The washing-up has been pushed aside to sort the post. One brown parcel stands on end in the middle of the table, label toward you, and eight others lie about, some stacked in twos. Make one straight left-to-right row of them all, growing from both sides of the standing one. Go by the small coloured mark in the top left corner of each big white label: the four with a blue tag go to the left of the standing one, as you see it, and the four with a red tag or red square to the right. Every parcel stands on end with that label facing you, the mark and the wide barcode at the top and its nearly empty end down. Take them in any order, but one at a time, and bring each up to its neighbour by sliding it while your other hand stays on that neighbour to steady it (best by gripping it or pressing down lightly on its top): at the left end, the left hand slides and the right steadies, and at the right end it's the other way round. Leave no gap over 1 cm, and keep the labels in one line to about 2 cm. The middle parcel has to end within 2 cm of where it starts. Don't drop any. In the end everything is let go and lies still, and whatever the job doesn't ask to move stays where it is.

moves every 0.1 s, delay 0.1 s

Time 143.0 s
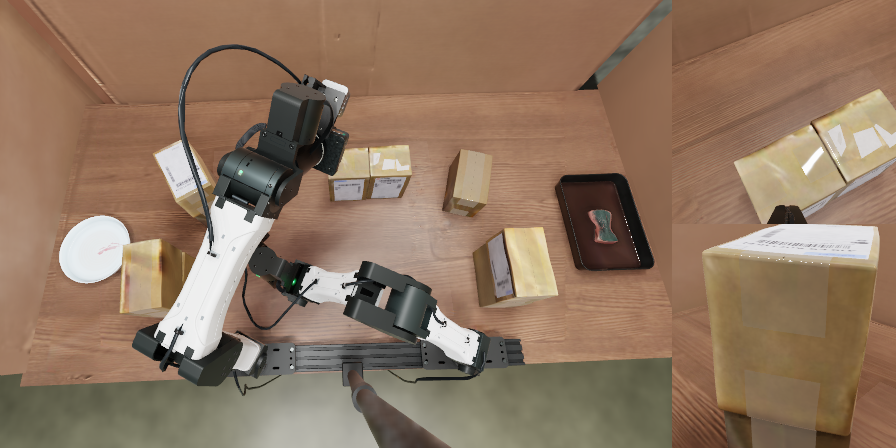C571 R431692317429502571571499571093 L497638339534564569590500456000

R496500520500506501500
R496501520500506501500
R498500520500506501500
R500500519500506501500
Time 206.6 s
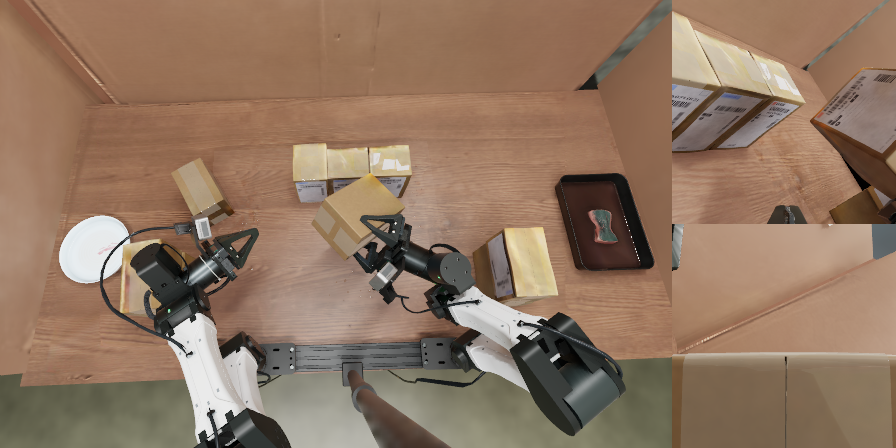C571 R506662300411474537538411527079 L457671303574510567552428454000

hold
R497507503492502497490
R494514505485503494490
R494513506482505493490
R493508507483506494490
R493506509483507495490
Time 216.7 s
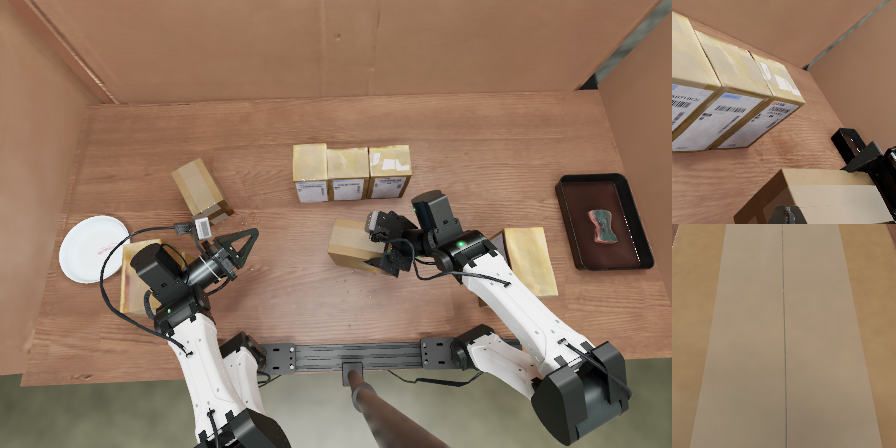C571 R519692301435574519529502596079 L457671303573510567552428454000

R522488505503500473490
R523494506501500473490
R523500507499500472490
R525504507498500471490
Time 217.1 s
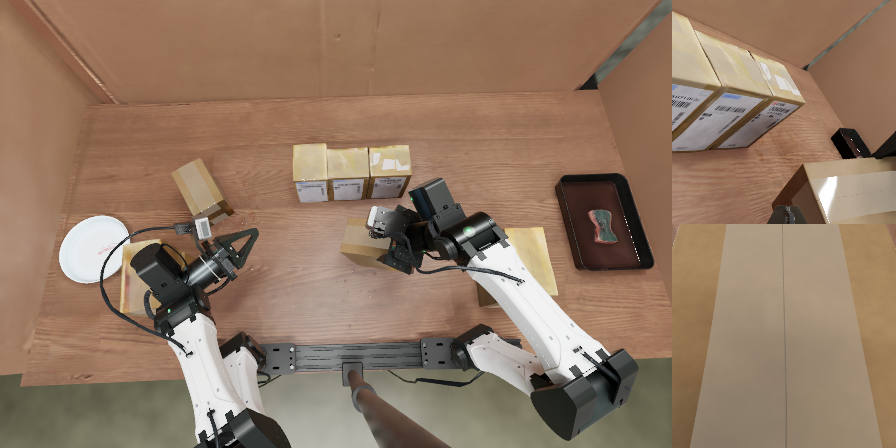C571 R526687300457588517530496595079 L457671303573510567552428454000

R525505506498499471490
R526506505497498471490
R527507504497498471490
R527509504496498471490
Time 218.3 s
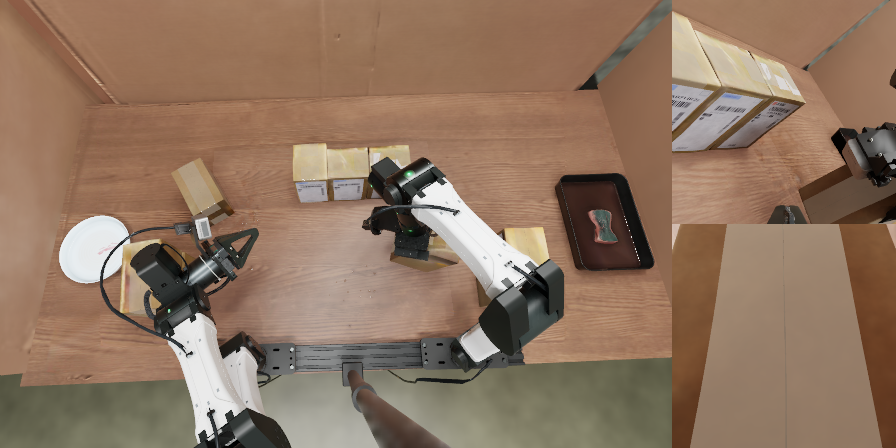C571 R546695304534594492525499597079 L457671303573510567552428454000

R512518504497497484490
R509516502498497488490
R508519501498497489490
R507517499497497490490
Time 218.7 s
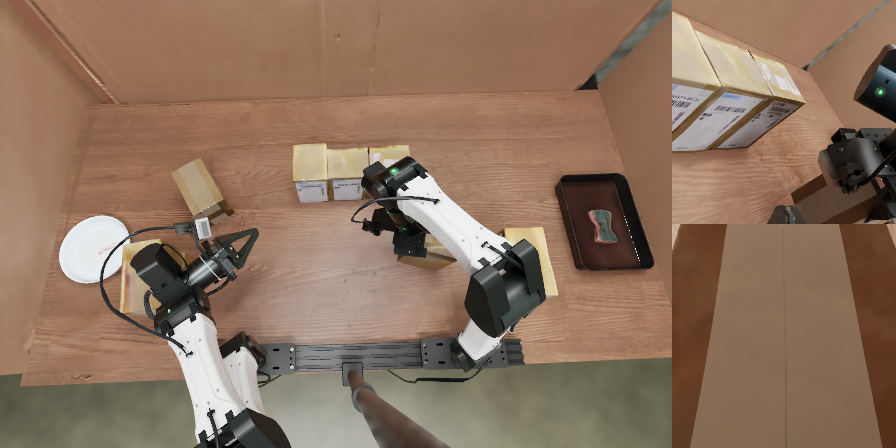C571 R548699306542591491525498597079 L457671303573510567552428454000

R508517495497497491490
R508517493496497492490
R508518493496497492490
R507517493496497492490
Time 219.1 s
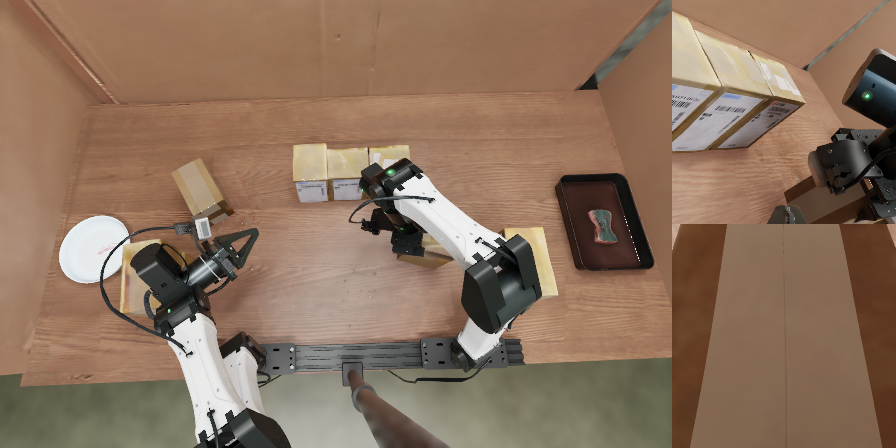C571 R548702307542590492525497597079 L457671303573510567552428454000

R508518492496497492490
R508518492496498492490
R508517492496498492490
R508514492496497493490
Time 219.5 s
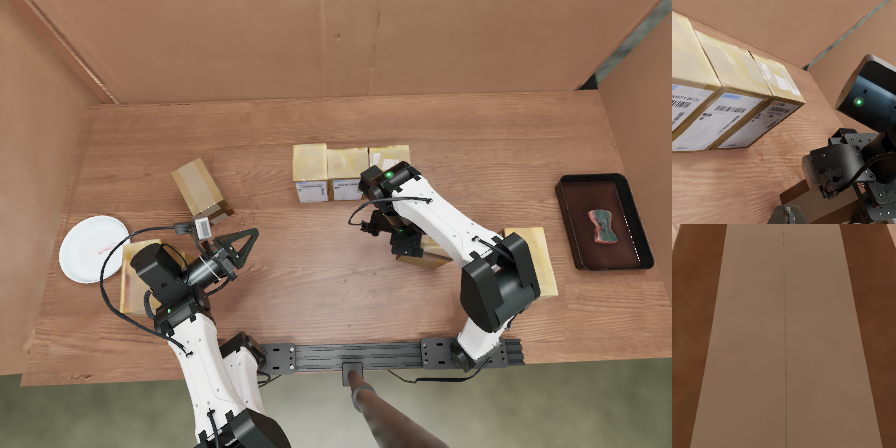C571 R548705307543590492525496597079 L457671303573510567552428454000

R508512492495497493490
R508510492495497493490
R508510492496497493490
R507510492496497493490
R508510492496497493490
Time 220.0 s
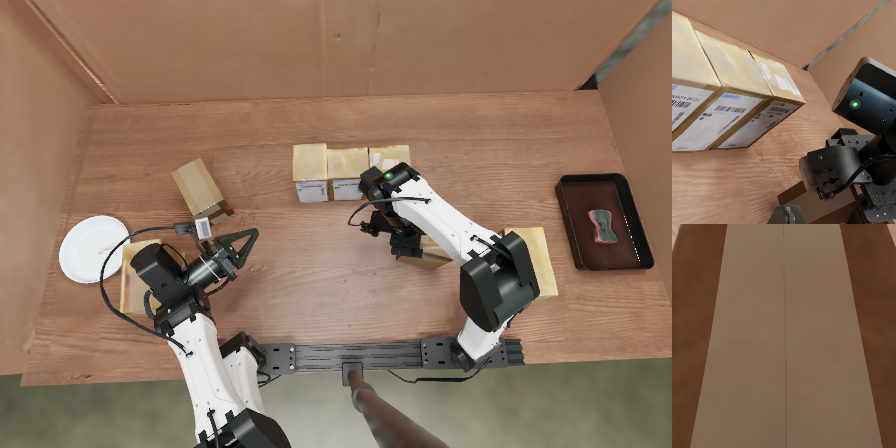C571 R548706306544590492524497597079 L457671303573510567552428454000

R506507494496498494490
R504504496498499496490
R503501498
R502500498
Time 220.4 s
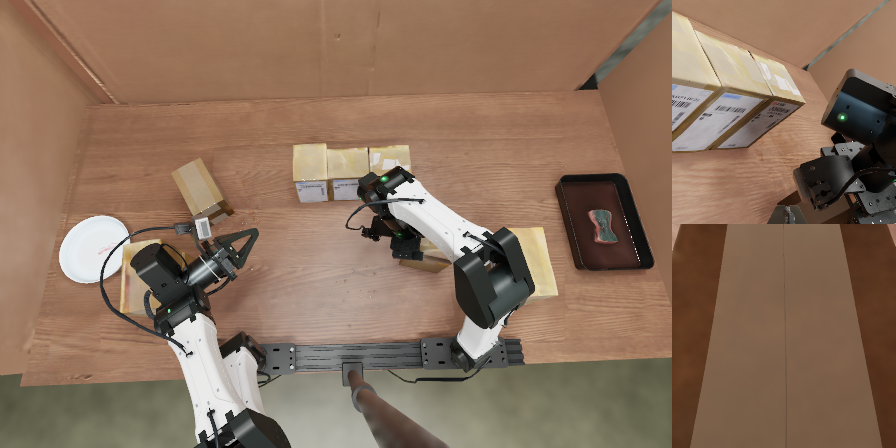C571 R549708305548587490522499597079 L457671303573510567552428454000

hold
hold
hold
hold
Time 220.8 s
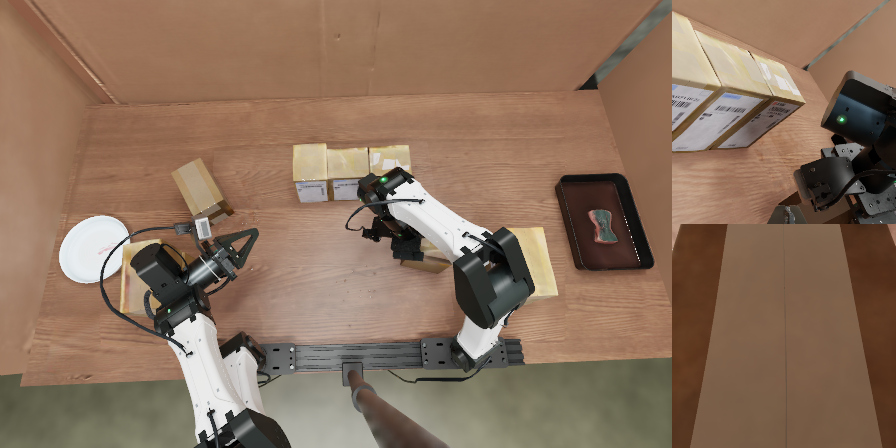C571 R550708305548587490523498597079 L457671303573510567552428454000

hold
R500503499 L511499510497504504500
R500506499 L522498519494508508500
R499505500 L529495527493510513500
R498504502 L529495531495509516500
R498503503501500501516 L528495532496508517500
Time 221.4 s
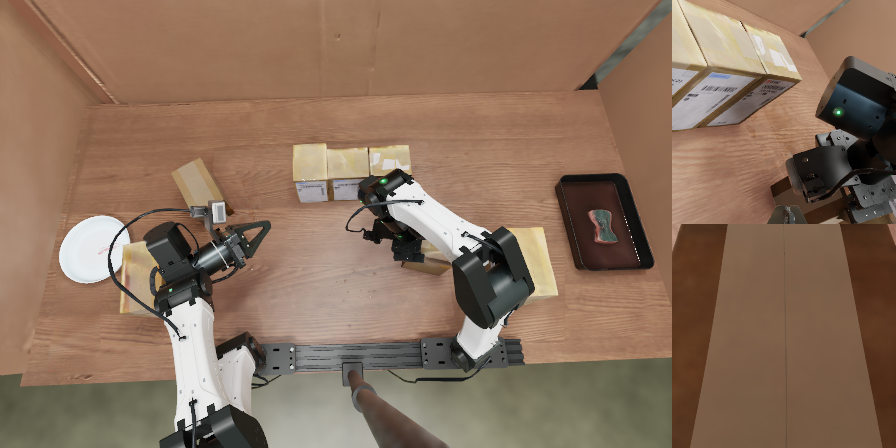C571 R550709304549587489523499597079 L466671309580522556551427455000

R498502502501500501516 L528496532496508517500
R501497502503500508510 L529498532496507517500
R504492502505500515500 L529498532497508517500
R506486500506500520500 L530499531497507517500
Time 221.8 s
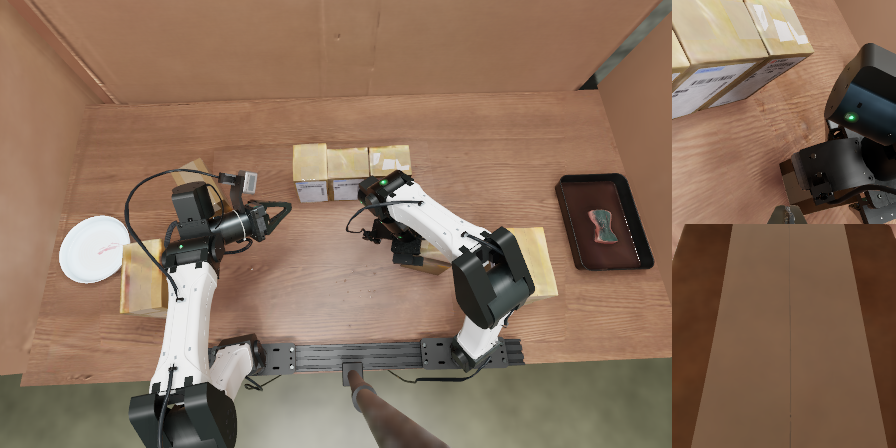C571 R550710304546588491522498598093 L477671319581539543557431456000

R507482500506500523500 L530499532498507517500
R504489499504499524500 L531499530498507516500
R501497498502498524500 L532500530498507515500
R498502497502497524500 L533501529498507515500
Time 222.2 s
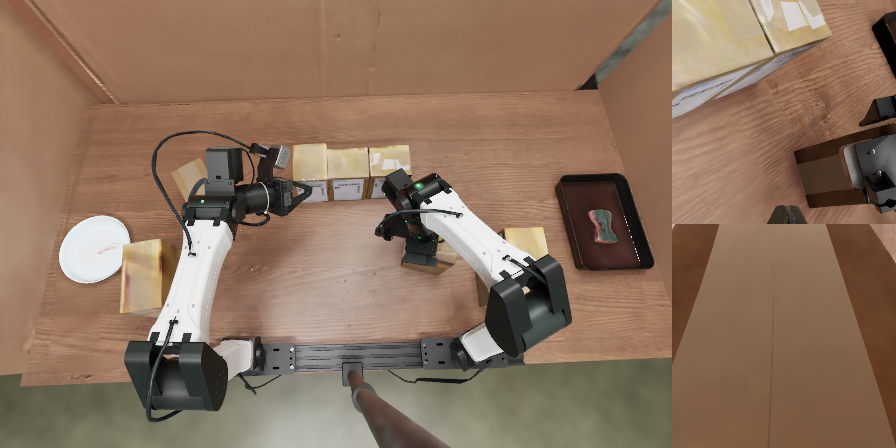C571 R554706304527596498524496597093 L487672328578554532563437455000

R496504497503497525500 L534502529498507514500
R495507497502497522500 L534502528498506514500
R494510497501497519500 L534502528498506513500
R493506498500497513500 L536503527499506513500
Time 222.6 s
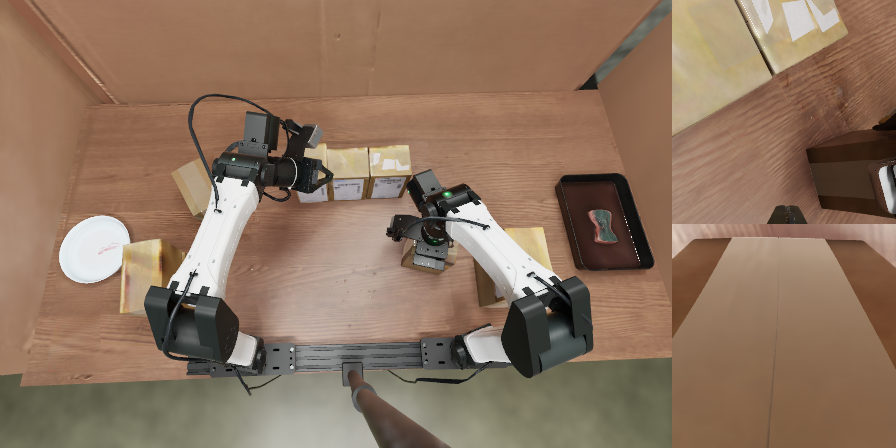C571 R555711304509600500524498597093 L499673336572567522567442454000

R494500499500497509500 L537503528500505512500
R495495502502498507500 L537504526500505512500
R496495503502499506475 L537505525501504511500
R496495503502500506475 L538506525502504511500
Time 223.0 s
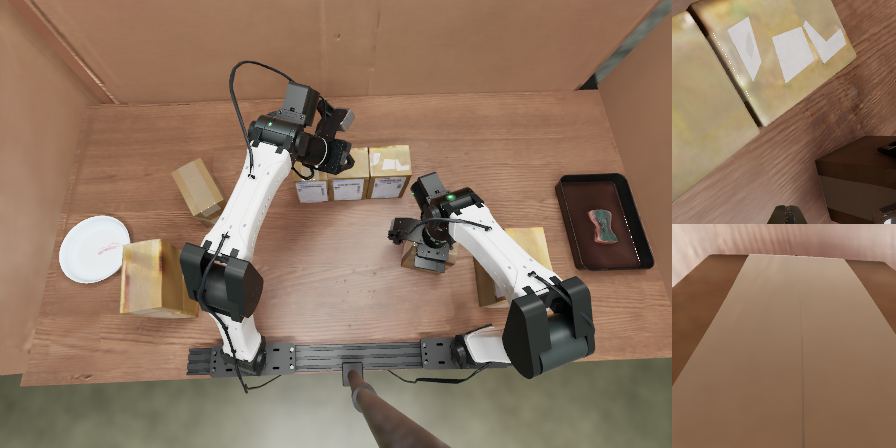C571 R554712303505600499522500598083 L511675345564575515571449451000

R497495502502500505486 L537507522502504510500
R497486502502500504489 L534508519503503509500
R498477502502500503489 L531509516504502508500
R502466511502505501489 L520505510503500505500
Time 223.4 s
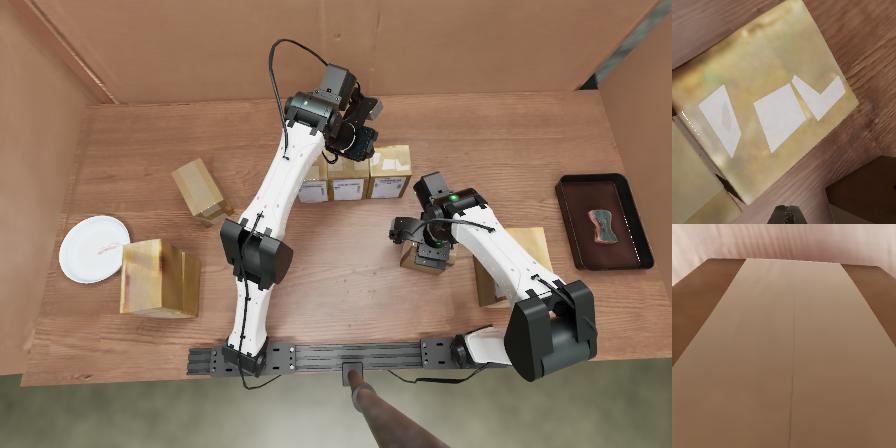C571 R554710301502600498522502598080 L521677351557581513573457447000

R504458525505510500490 L512503505502500503500
R503464527506511500490 L505501501
R508475530505516498490 L504501501
R514483533502522496490 L504503500
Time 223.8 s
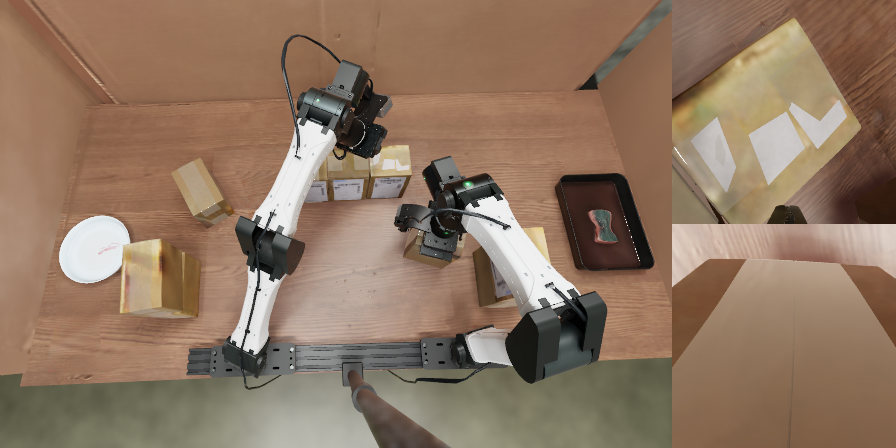C571 R555699307501600501530499595080 L523677352556582514573460445000

R519485540503526494490 L505503500
R521486542505528493490 L505502499
R523486541506529492490 L504502498
R524486540507529492490 L503501498
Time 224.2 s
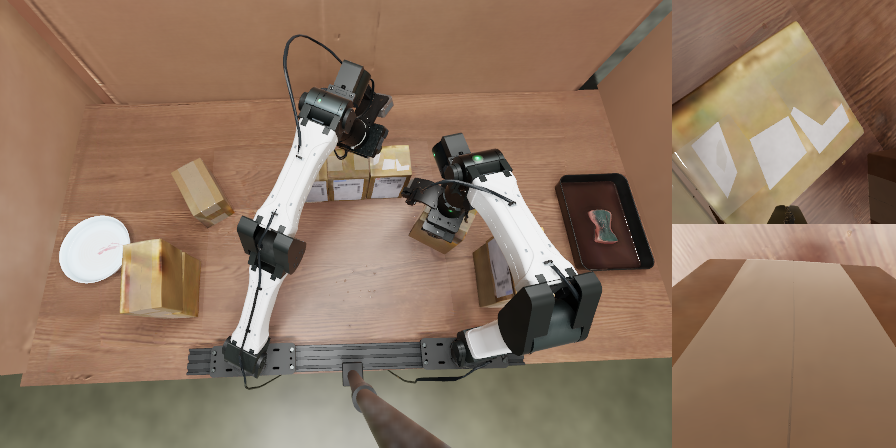C571 R560695318505600502553495585079 L524678353555582514574460446000

R524486541508529492490
R523485541509529491490
R521485542509529491490
R520486542510529492490
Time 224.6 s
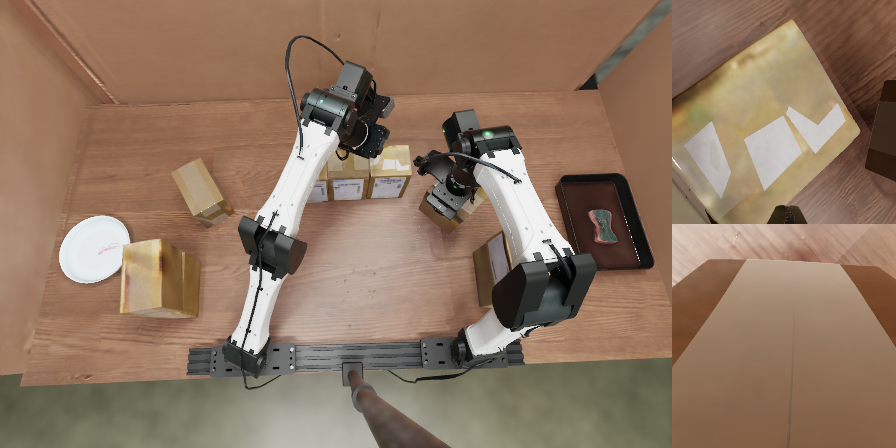C571 R566691329512599507573486567079 L524678352555582514574460446000

R518490542510530493490
R516493542510530494490
R512499542509530496490
R509504542508531497490
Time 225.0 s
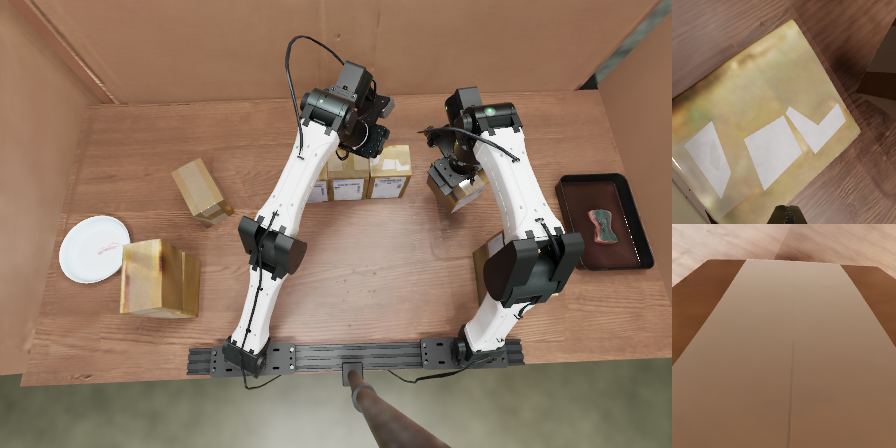C571 R569689342518598511587479544079 L524678352555582514574460446000

R505512541505530501490
R501519541503529504490
R497525535500525509490
R493526528499521512490
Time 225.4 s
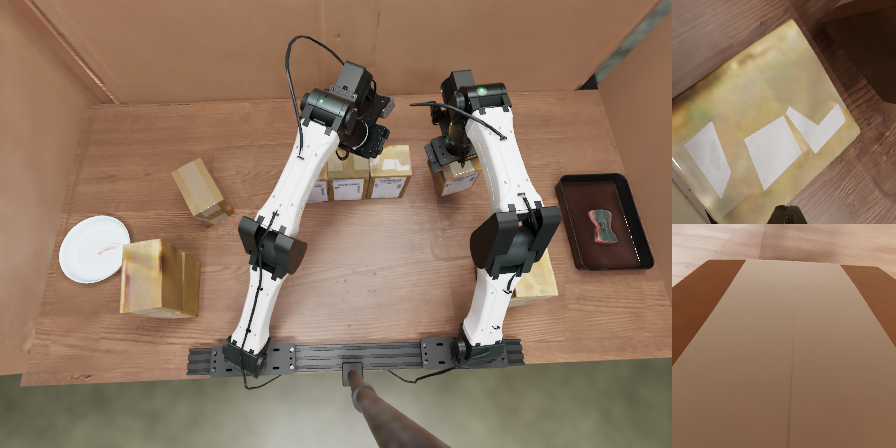C571 R569694354517598508596482519079 L524678352555582514574460446000

R492520519499515511490
R491516514498511510490
R491514512498508510490
R492515511498507509490
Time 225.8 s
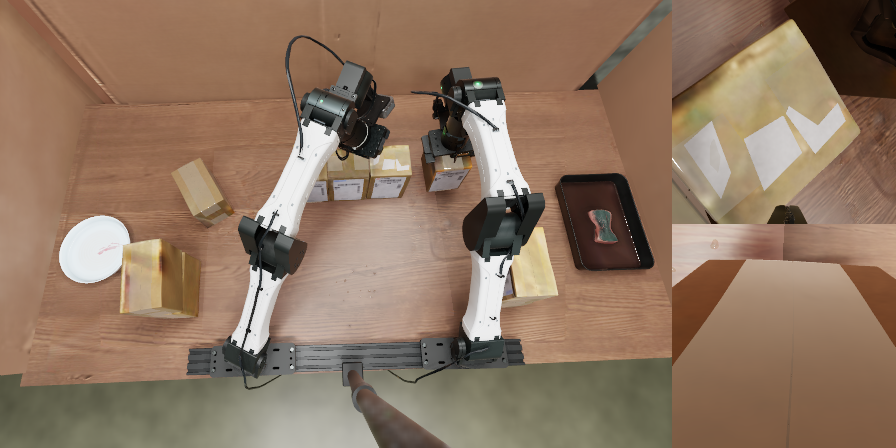C571 R567701358507600503599493509079 L524678352555582514574460446000

R495516508498506506490
R498514505498504503490
R499511504499503501490
R501511504
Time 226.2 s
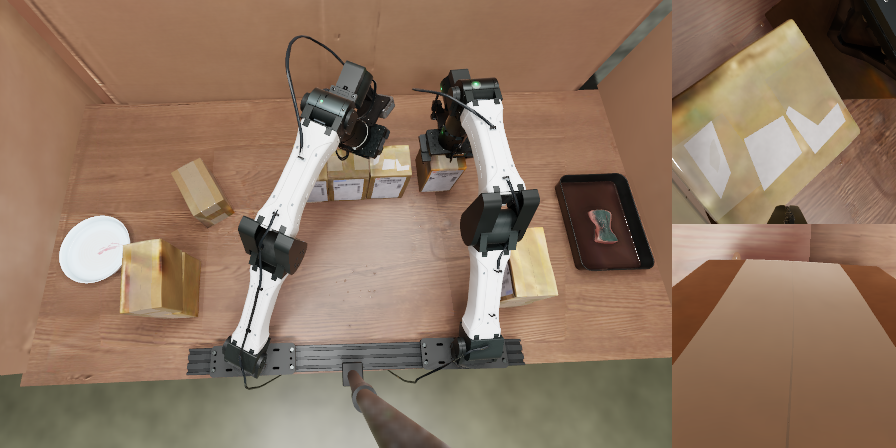C571 R565704359502600501600498506079 L524678352555582514574460446000

R502513504499503500490
R502516501497503499490
R502516501497503499490
R502515501497503499490
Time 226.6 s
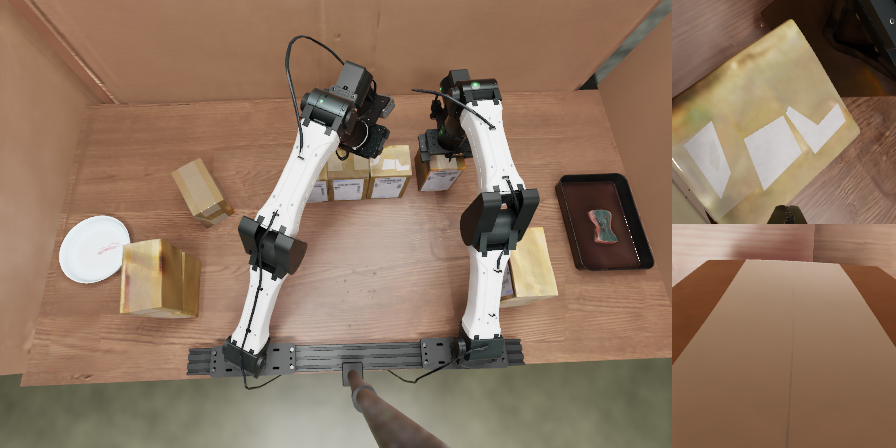C571 R565705360501600502600499506079 L524678352555582514574460446000

R502514501497502499490
R502512501498502499490
R502510501
R502510501
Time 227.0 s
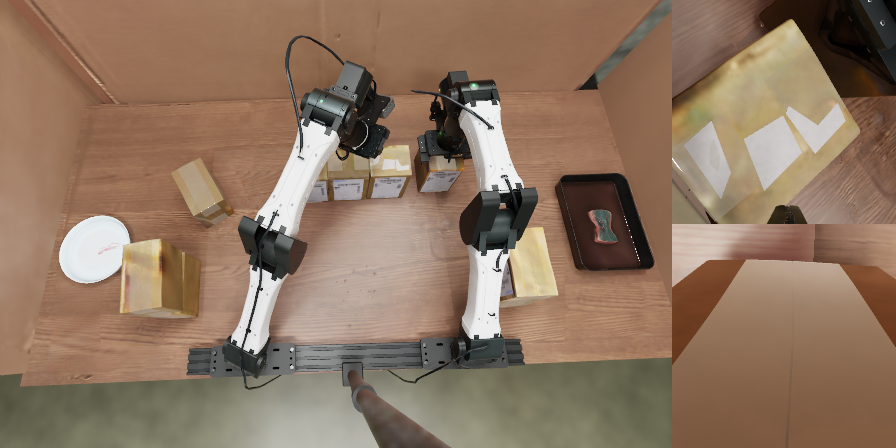C571 R565706360501600501600499506079 L524678352555582514574460446000

R502508501
R502508501
R502506501
R502502501
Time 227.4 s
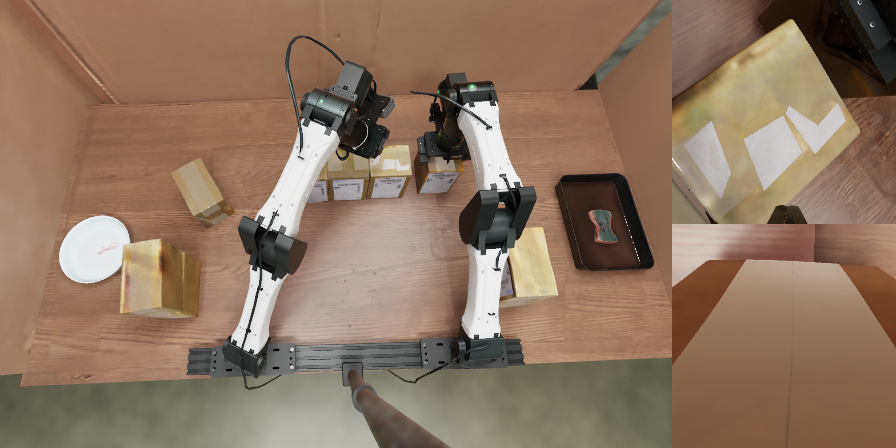C571 R565709360502600499600499504079 L524678352555582514574460446000

R502499501
R501499501
hold
hold
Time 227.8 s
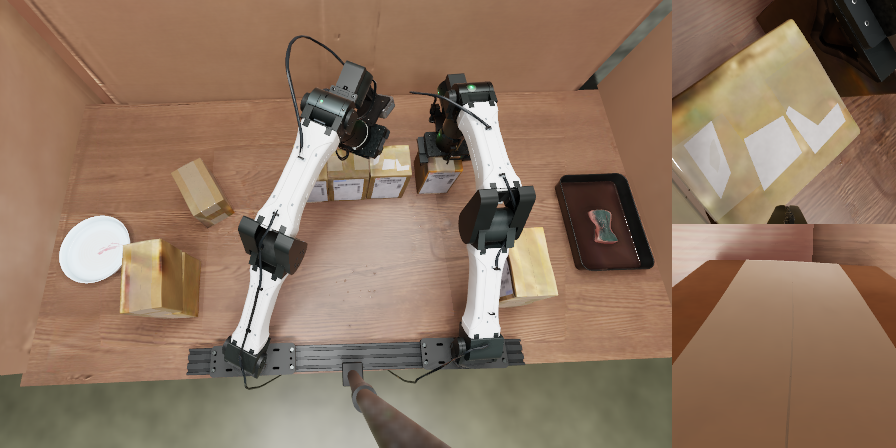C571 R565709360502600499600499504079 L524678352555582514574460446000

hold
R501504500 L506508502
R501508500 L512515505499500501500
R501507498 L516522505
R501501498 L516527506497499502500
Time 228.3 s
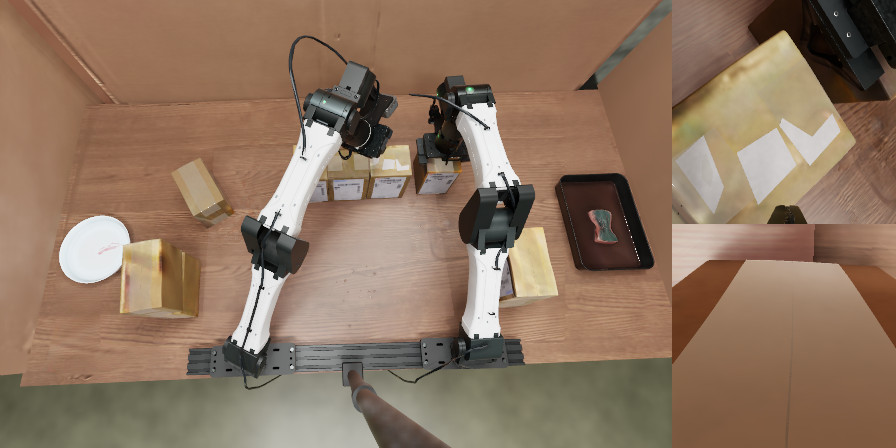C571 R565712360501600499600499504079 L528681353555582513573460445000

R501497498500500500516 L511521506498498502500
R501497498500500500516 L508512508
R501493489500500500510 L504510506
R501489479 L501511505
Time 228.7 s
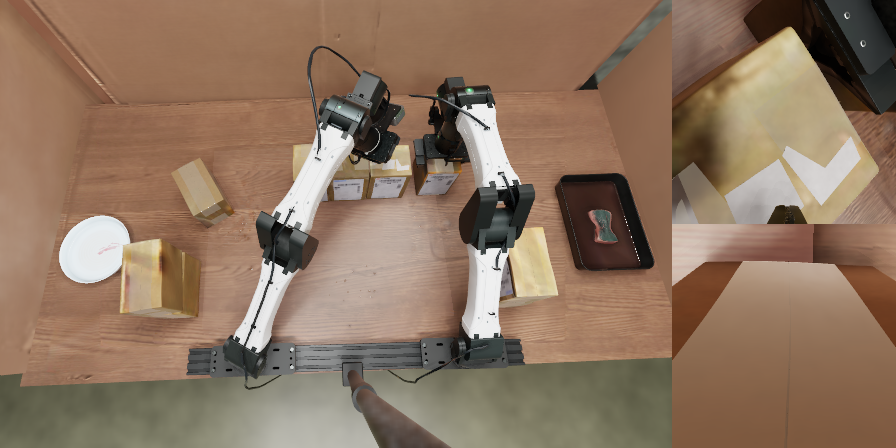C571 R565713360501600499600499504093 L532688355555583513573460445000

R501482473 L497509498
R501478471 L495492496
R501478473 L495487496
R500476474503500500500 L495487497
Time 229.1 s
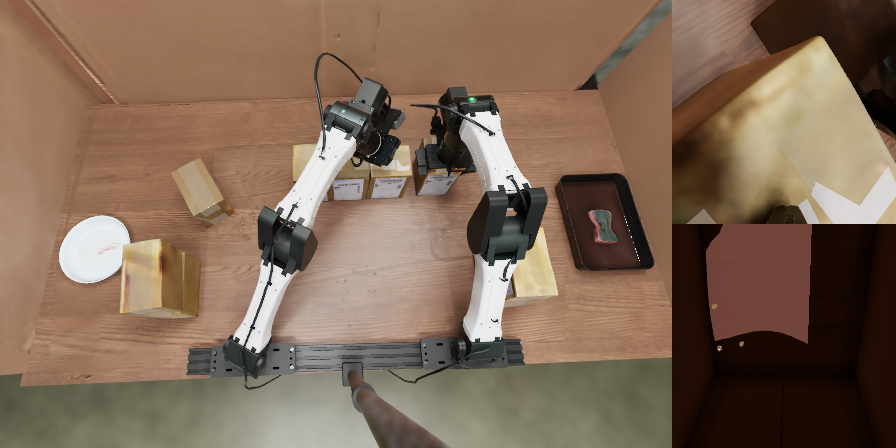C571 R566710350502600497600499504093 L532693355554583511574459446000

R500476474503500500500 L495487498
R500477474503500500500 L495487498
R500478474503499500500 L496488498
R500478474503499500500 L498490499
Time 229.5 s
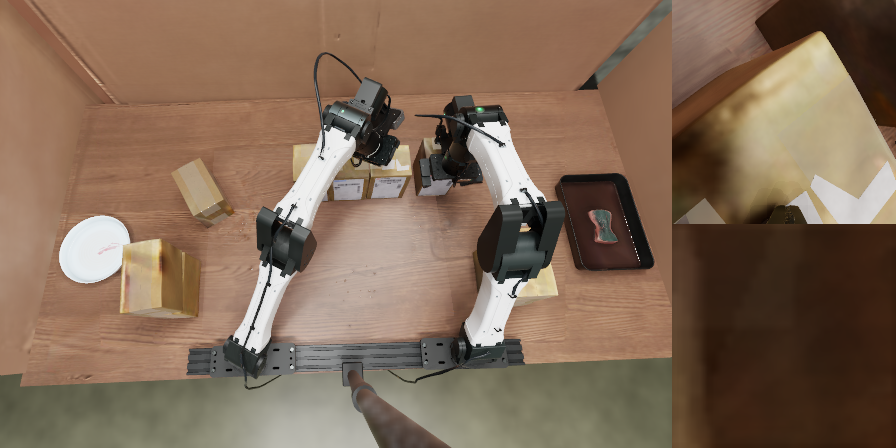C571 R567705340502600497600498503093 L531692355553584512575460447000

R506481478508499505500 L499492500
R512485481512498509500 L500496500
R521491489515497514460 L500502500
R523496497516495517460 L500507501
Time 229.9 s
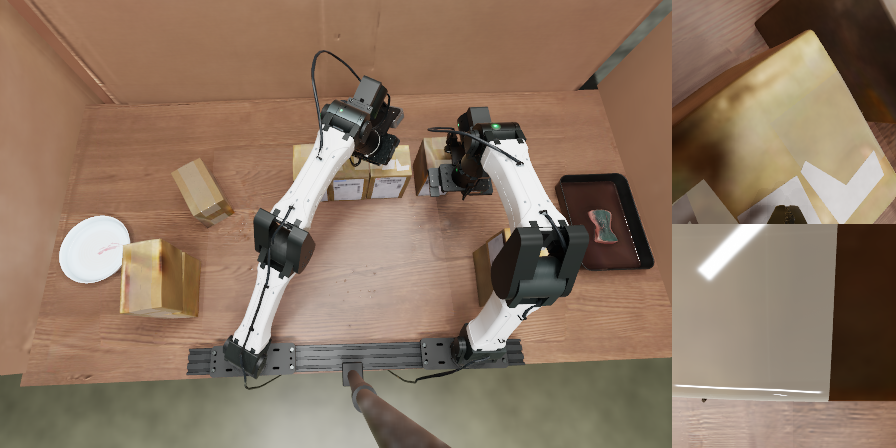C571 R572702335497600508600503501073 L531691355553584513575461447000

R522502502516492520460 L500509500
R519505502516490522460 L499511499
R517504506517490523460 L499510498
R515502510519491523477 L498510498
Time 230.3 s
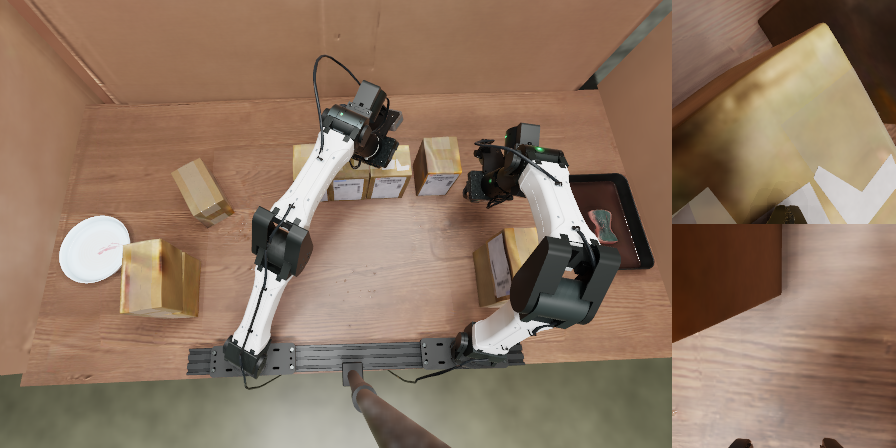C571 R585707336479595524598521503004 L531693355554583514575461446000

R510503520521492522500 L498509498
R505508526521492523500 L498509498
R494514532517491524500 L498509499
R486514534515491525500 L498509499
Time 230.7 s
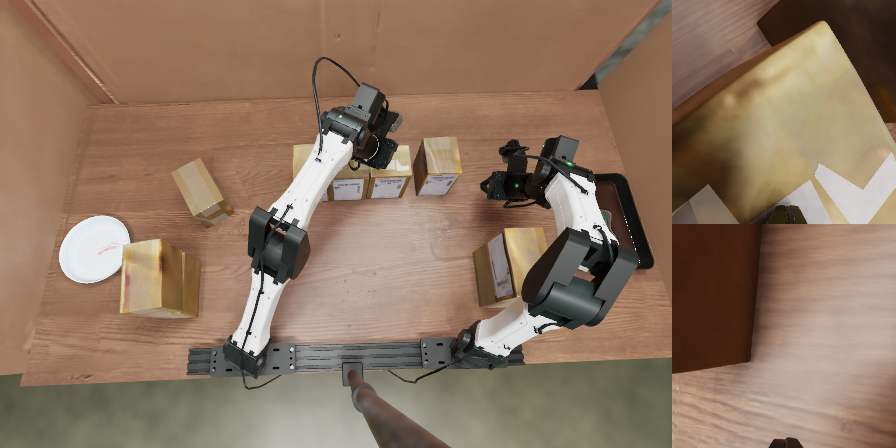C571 R592710344462582543592537512000 L531693354554583514574461446000

R479506540516491523500 L499509499
R477494546518491521500 L499509499
R470490535514492518500 L499508500
R462494522509493516500 L499508500
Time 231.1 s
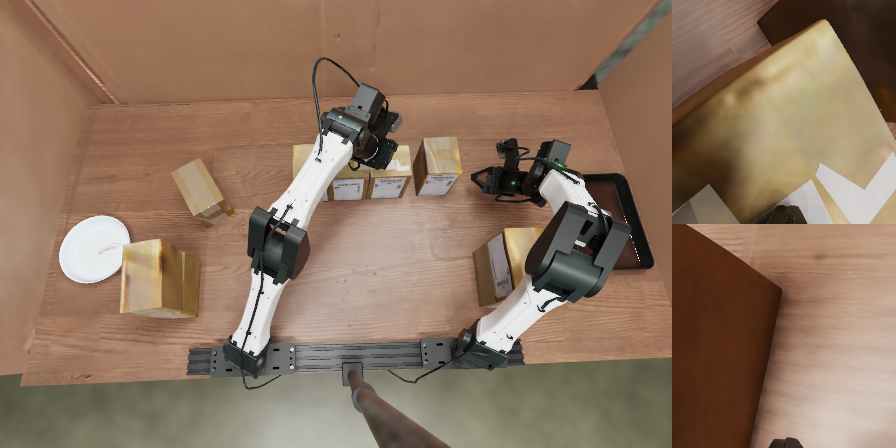C571 R589716356446567551583550523000 L531694354554583514574461446000

R457489512505494511500 L499508500
R455486505503496506500 L499508499
R458489500501497505500 L499507499
R463486500501499503500 L500507499
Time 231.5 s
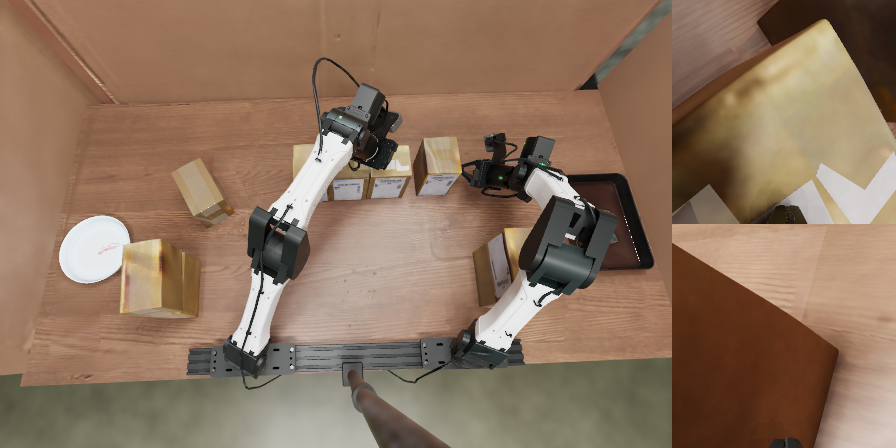C571 R578716359440561552579554528000 L531694354554583514574461446000

R475483501 L500507499
R477485500 L500507499
R478487500 L500506499
R477488500502498502500 L499506499
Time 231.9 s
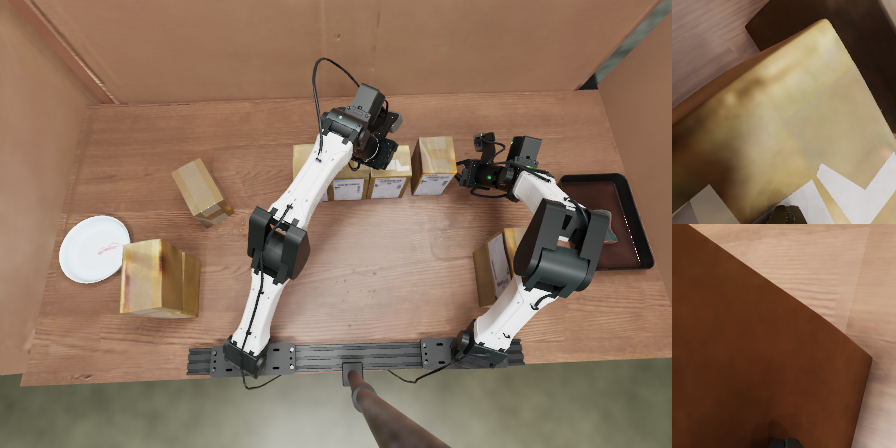C571 R573715360440561553579554527000 L531694354554583514574461446000

R480488500502498502500 L499506500
R483488500502498501500 L500506500
R486488500502498501500 L500506500
R486487500502497501500 L500505500
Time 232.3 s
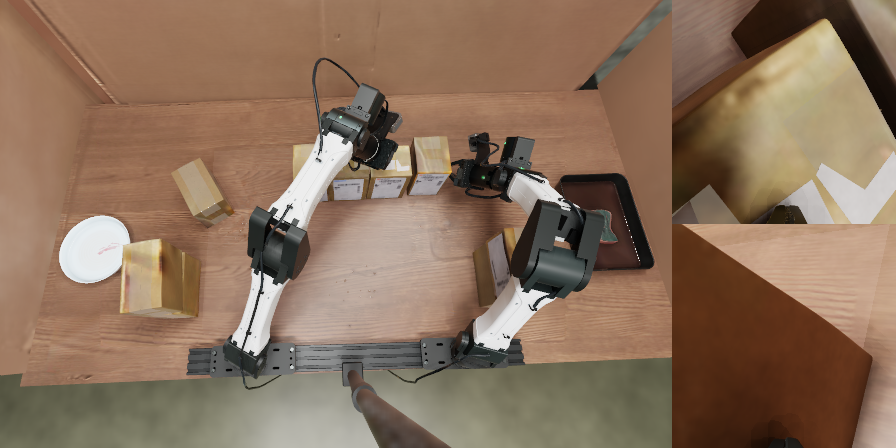C571 R571715360440561553579555526000 L531694354554583514574460446000

R487490499502497501500 L500505500
R488493499502497502500 L500505500
R488496498501497503500 L500505500
R488499497500496503500 L500505500
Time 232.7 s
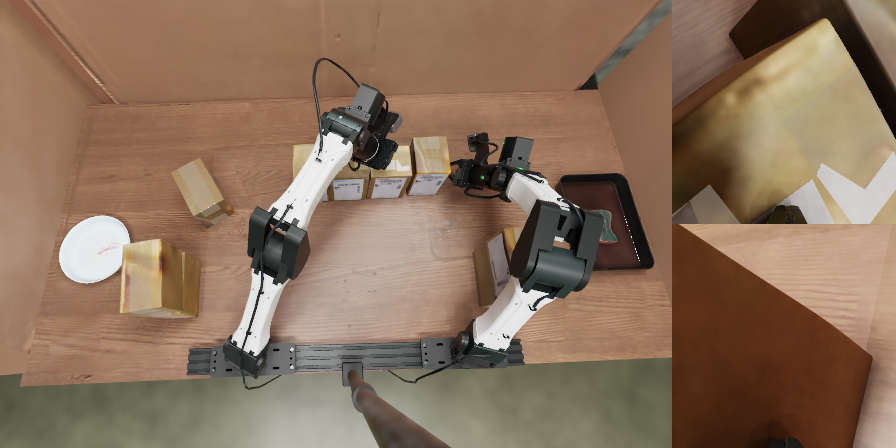C571 R570715360440560553579555526000 L531694354554583514574460446000

R488498497500496503500 L499505500
R488498498500496503500 L499505501
R488498497500496503500 L499505500
R488498498500496503500 L499505500
R488498498500496503500 L499505500
R488498497500496503500 L499505500
R489498498500497503500 L499505500
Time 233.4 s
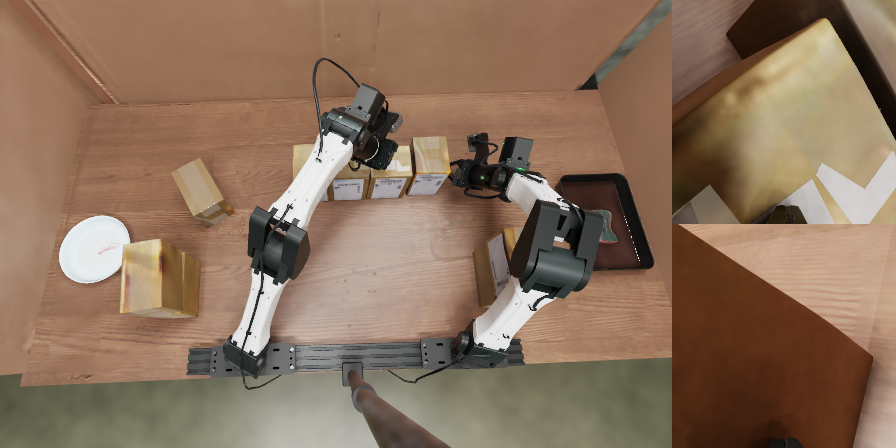C571 R569715360439560552578556526000 L531694354555583514574460446000

R492499499500497502500 L499505500
R496500499 L499505500
L499505501
L499505500
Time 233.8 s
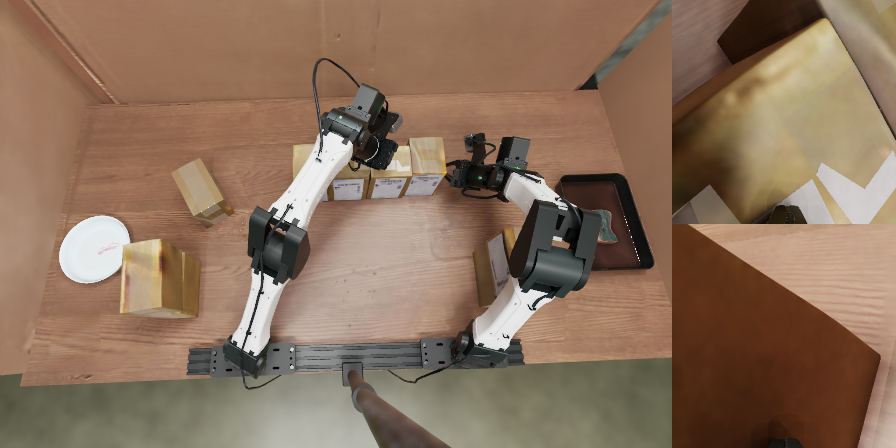C571 R568715359437559551577558528000 L531694354555583514574460446000

L499505501
L499505501
L499505501
L499505501
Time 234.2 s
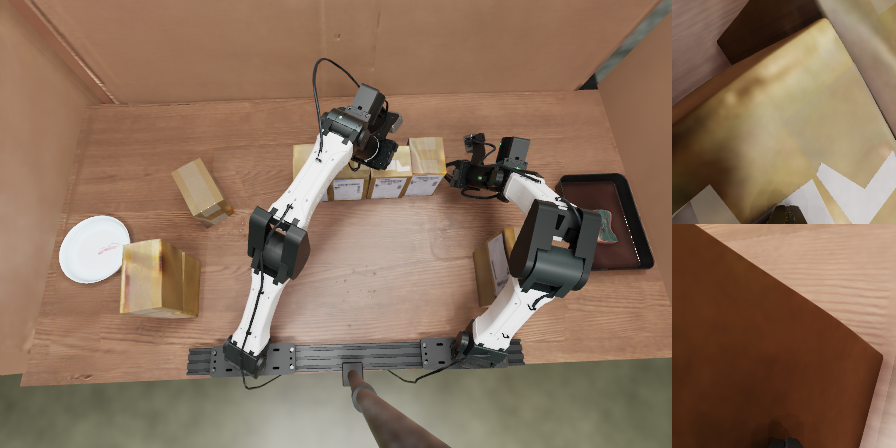C571 R567715359437559550576558528000 L531694354555583514574460446000

L499505501
L499505501
R500499502 L500505500
R500499502 L500505500
R507499502501502499500 L499505500
R515499502501504499500 L499505501
R520499502501505499500 L500490502502500499500
R523499502501506499500 L501474503506500497500
R524499502501506499500 L501470504507500497500
R527489499500505499500 L501460504509500496500
R529480496500504499500 L501449504511500494500
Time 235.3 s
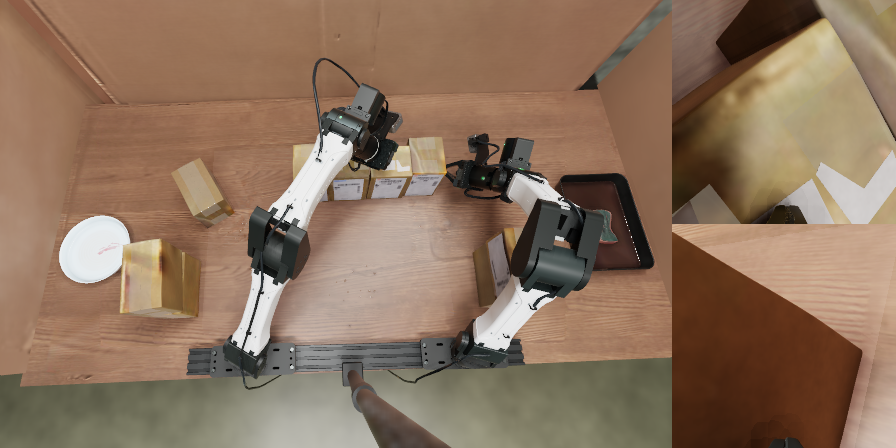C571 R571715358438560551577559525000 L531693353554583513574460446000

R528468494503503499500 L501447504512500494500
R525458493506502498500 L501444503513500494500
R522450492507501497500 L501444503513500494500
R523444495510501497500 L501444503513500494500
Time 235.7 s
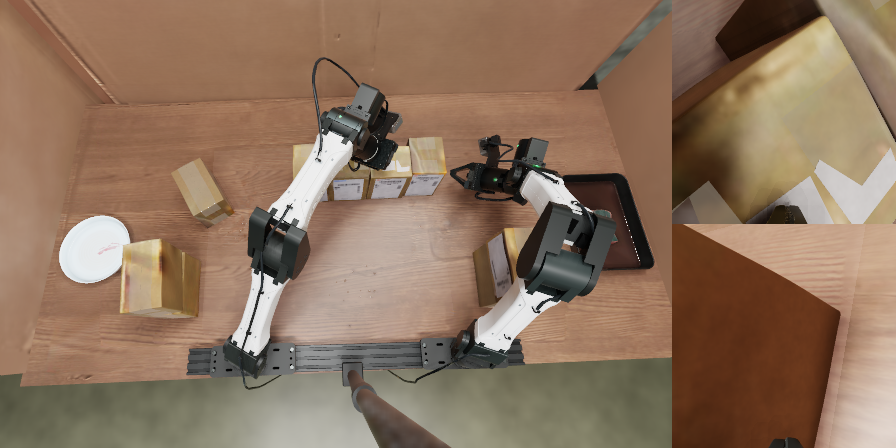C571 R576710354437562548576562520000 L531693353554583513574460446000

R524445495510501497500 L501444503513500493500
R524449492509502497500 L501445503512500493500
R521454492508501497500 L491437499512496496500
R519457493508501497500 L481430496512492500500
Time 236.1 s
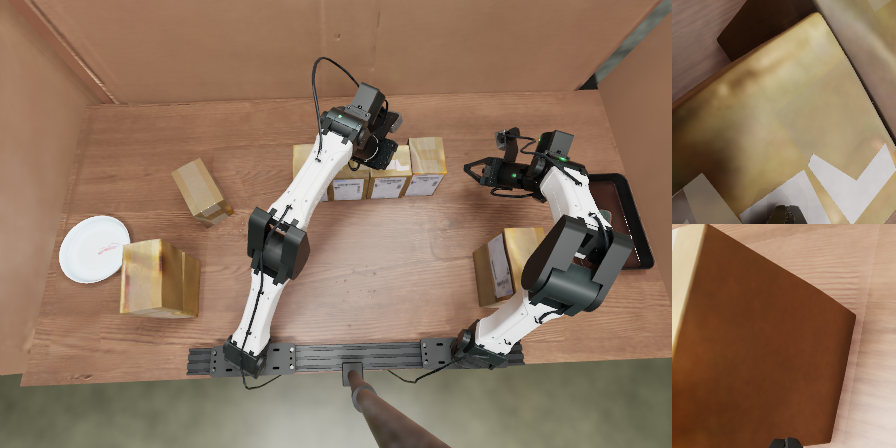C571 R580698351437561549576562521000 L530692353554583514575461446000

R515467497508501497500 L470434492511487503540
R512476499507502497500 L464445491510483506540
R509482499506502497500 L459462488508480508540
R509483499505502497500 L456475488507478509540
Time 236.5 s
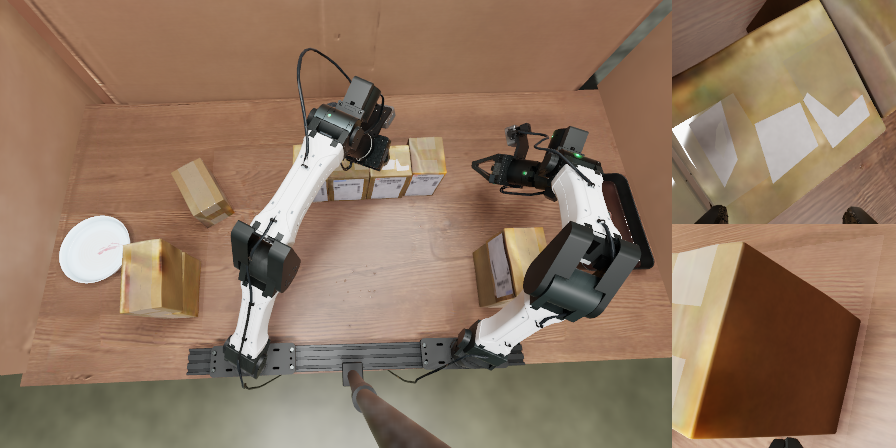C571 R582694351437560550576560523000 L521681348545586523583470453049

R509483498505502497500 L456481489508478508540
R509483498505502498500 L455481490510477508525
R508486499504502498500 L454480490511477507510
R505492499 L454480491512477506500
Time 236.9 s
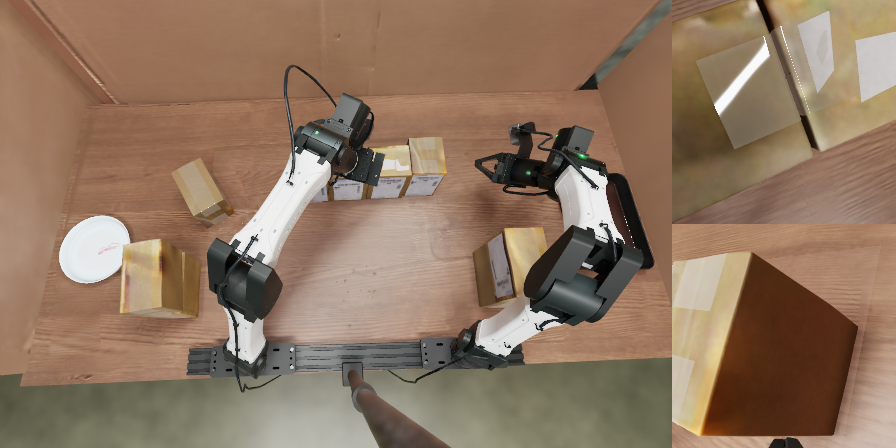C571 R584690350439559553578558525000 L509683342528590532593482469093

R502498500 L454481492513478505500
L453483492514478505500
L451484492514478504500
L451485491514478504500
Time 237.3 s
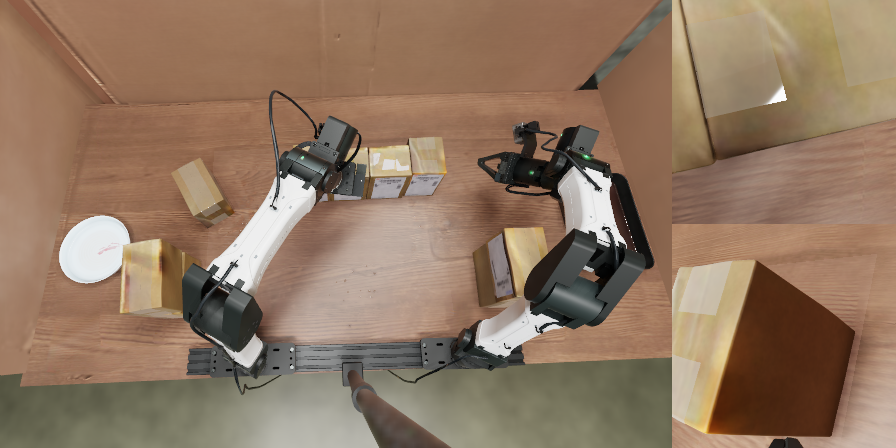C571 R584690350439559554578558525000 L496685337514589543598492484093

L451486491513478504500
L452487490513479504500
L453489490513479504500
L454490489513480504500
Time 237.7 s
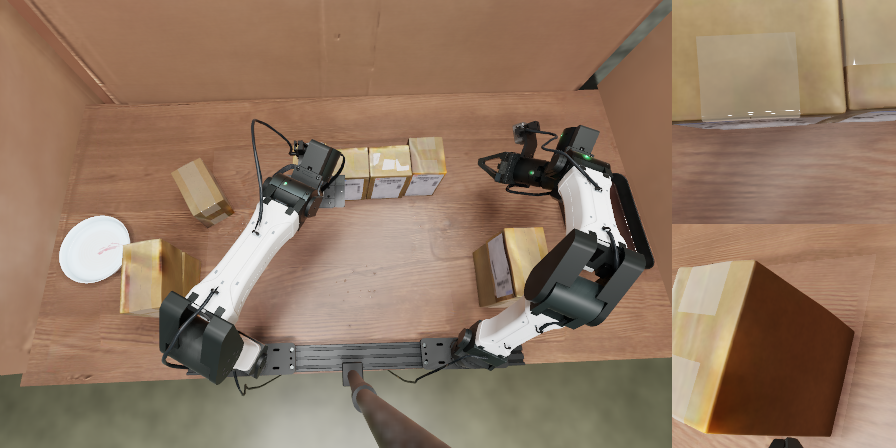C571 R584690350440559554578558525000 L483687332500586551600500501093

L454491489514480504500
L453492490514480505500
L453493491514480506500
L453494493514479506500
